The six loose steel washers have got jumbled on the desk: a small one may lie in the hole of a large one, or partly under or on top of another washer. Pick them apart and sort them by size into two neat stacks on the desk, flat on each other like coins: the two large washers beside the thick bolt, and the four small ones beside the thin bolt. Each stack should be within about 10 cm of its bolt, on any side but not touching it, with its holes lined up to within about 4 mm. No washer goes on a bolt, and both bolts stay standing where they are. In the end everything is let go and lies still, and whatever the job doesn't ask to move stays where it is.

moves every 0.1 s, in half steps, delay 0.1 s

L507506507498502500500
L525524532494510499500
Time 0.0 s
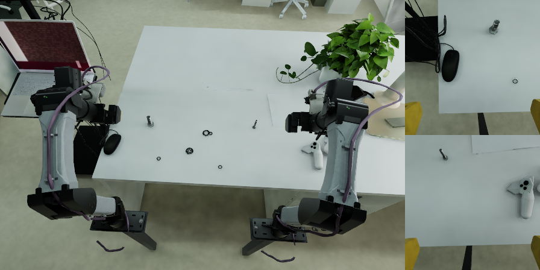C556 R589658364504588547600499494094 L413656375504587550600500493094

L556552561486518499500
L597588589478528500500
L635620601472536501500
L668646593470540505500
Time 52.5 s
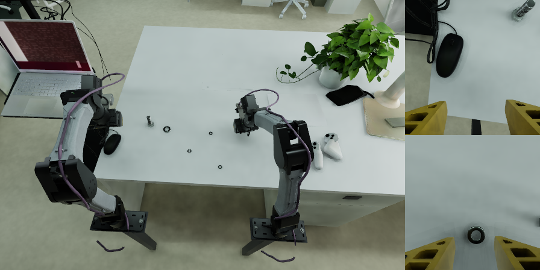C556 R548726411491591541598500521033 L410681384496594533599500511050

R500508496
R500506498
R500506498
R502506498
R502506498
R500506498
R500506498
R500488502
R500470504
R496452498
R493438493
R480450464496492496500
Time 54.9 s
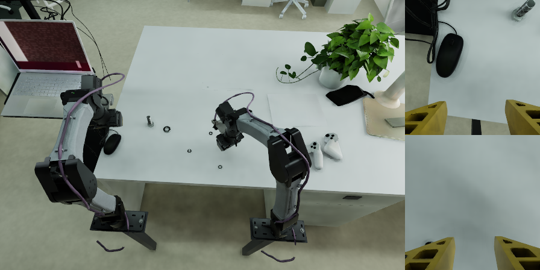C556 R527718380493599512583499555033 L410681384496594533599500511050

R478516426489490495500
R484518437494496497500
R485512453
R485506469
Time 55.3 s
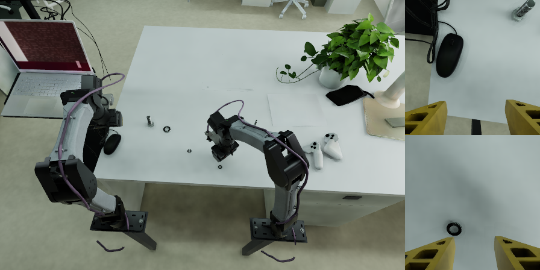C556 R523722369496600505578500562033 L410681384496594533599500511050

R488502477
R492498485
R497502490
R499506492
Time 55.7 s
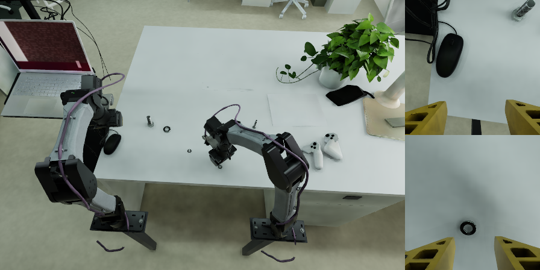C556 R520723366496600505578500562033 L410681384496594533599500511050

R499510492
R499512490
R499514490
R499512490
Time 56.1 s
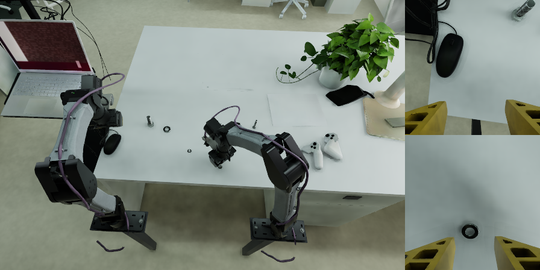C556 R520725365495600506579500561033 L410681384496594533599500511050

R501506492
R501504494
R503504494
R503504492
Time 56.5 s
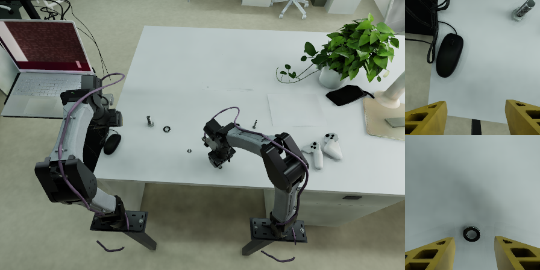C556 R520726365495600507579500561033 L410681384496594533599500511050

R503502492
R503502494
R502500496
hold
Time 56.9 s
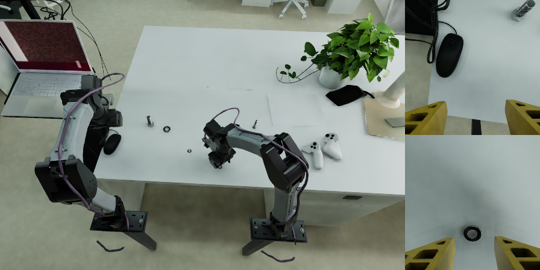C556 R520726365495600506579500561033 L410681384496594533599500511050

hold
R500496500
R500496500
R500496500
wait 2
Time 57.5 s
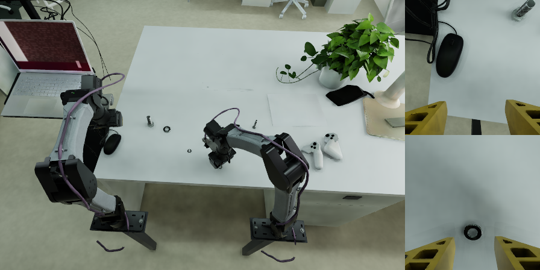C556 R520726364495600506579500561033 L410681384496594533599500511050

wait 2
R504514496496500496500
R503524494493500495500
R505532491491500493500
R507538489489500493500
R507542489487500491500
R509544489487500491500
R507542489487500491500
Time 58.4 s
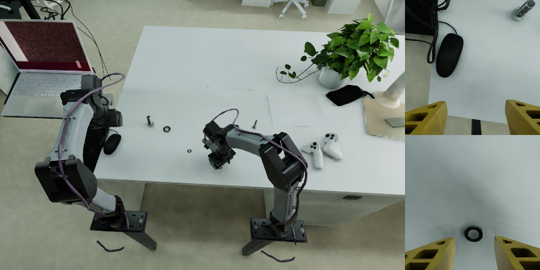C556 R520728364497600504579500561033 L410681384496594533599500511050

R507540489489500491500
R505538489489500493500
R505532491491500493500
R503526494493500495500
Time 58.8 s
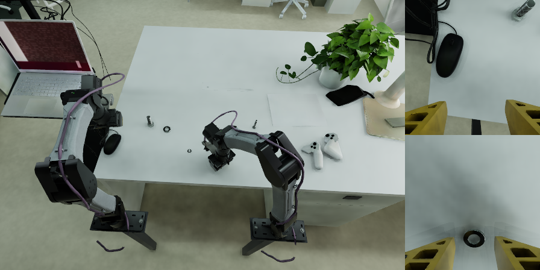C556 R521731363499600502579500561033 L410681384496594533599500511050

R503524494493500495500
R503522494493500495500
R506522495493500495500
R506522495493500495500
R504518498496500496500
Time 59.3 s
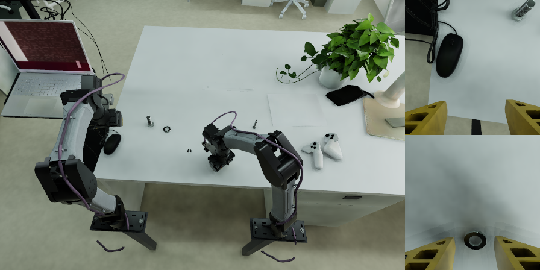C556 R521732362500600500579500561033 L410681384496594533599500511050

R500510500
R500508500
R502508500
R502508500
R502508500
R502508500
R502508500
R502508500
R500508500
R502508500
R502506500
